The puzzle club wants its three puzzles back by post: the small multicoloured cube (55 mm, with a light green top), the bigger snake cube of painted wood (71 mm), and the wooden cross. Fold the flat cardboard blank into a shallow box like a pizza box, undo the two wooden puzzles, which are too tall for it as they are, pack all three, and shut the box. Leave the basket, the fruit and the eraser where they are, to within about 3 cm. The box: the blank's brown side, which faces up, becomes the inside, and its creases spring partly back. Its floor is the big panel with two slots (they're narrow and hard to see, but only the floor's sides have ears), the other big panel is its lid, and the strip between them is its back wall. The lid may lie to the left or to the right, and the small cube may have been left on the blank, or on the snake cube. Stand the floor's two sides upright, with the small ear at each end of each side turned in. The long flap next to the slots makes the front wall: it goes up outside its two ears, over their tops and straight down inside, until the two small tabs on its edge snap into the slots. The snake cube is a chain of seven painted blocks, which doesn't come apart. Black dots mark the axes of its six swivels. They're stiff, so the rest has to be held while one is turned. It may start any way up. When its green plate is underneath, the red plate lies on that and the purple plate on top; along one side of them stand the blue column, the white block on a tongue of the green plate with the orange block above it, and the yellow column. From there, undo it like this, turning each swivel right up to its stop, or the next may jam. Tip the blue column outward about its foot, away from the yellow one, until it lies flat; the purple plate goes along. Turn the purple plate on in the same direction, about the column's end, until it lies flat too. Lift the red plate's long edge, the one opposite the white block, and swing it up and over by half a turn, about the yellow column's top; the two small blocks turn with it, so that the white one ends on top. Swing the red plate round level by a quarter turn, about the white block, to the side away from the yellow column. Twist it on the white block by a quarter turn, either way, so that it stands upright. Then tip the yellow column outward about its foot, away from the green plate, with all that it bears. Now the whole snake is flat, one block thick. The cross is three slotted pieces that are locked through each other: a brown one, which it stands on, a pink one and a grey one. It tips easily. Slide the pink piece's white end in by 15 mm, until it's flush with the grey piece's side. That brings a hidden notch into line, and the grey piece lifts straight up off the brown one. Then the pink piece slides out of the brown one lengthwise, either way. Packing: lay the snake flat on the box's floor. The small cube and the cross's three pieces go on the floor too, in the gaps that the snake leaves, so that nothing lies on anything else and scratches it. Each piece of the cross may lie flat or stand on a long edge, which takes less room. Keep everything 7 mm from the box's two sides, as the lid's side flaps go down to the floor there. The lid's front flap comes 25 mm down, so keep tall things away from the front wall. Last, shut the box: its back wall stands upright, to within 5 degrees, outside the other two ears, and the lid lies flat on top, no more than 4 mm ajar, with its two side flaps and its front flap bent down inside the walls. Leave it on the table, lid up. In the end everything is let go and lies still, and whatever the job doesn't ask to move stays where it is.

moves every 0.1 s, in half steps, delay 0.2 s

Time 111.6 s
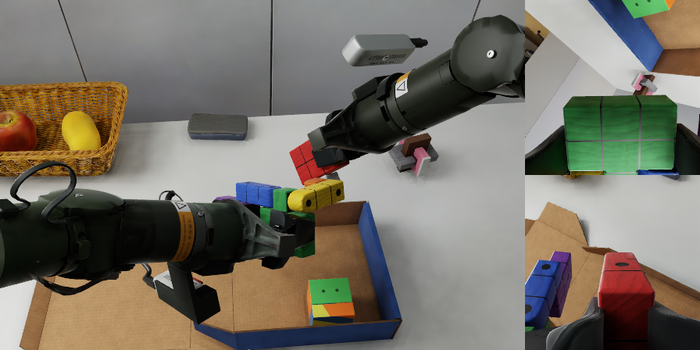C548 R517603351447579529577532555023 L507612326577552537438547563071

R513544453463508489490 L503532460540544533490
R514542449463508489490 L503530456540544531490
R512542447461508489490 L503528454538546529490
R512538443461510489490 L501524452538546527490
